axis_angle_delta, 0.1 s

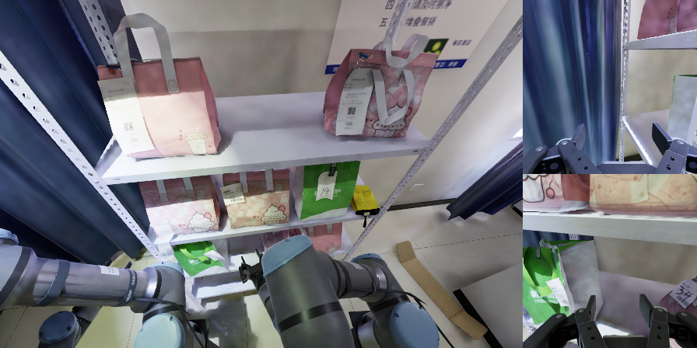R 291 108 280, 85 39 -35, 41 -91 0, 61. L 299 651 250, 97 -15 -18, -15 -99 0, 88. Camera -69 79 1140, 69 -3 -72, -4 -100 1

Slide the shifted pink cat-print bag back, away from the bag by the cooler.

right position: -3.5 -3.4 -5.5; rotation: -0.44 -0.76 -0.48 5.3; gripper: 6.1
left position: 0.0 0.0 0.0; rotation: -0.13 0.61 -0.78 0.1
